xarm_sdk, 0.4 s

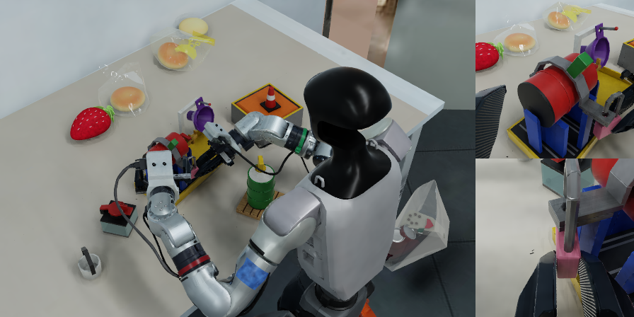R 340 93 82, 14 92 -37, 99 -16 -1, 13. L 330 184 186, 77 -62 -12, -62 -78 2, 81. Camera -424 649 1089, 52 -47 -72, -67 -74 0
right.set_servo_cartesian([339.6, 93.0, 82.0, -179.0, -68.2, 80.0])
right.set_gripper_position(132)
left.set_servo_cartesian([329.5, 184.3, 186.3, 172.3, -83.3, -31.0])
left.set_gripper_position(838)

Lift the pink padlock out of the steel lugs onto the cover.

right.set_servo_cartesian([337.1, 59.4, 85.6, -179.0, -68.7, 78.8])
right.set_gripper_position(0)
left.set_servo_cartesian([329.5, 184.4, 186.1, 172.2, -83.3, -30.9])
left.set_gripper_position(849)
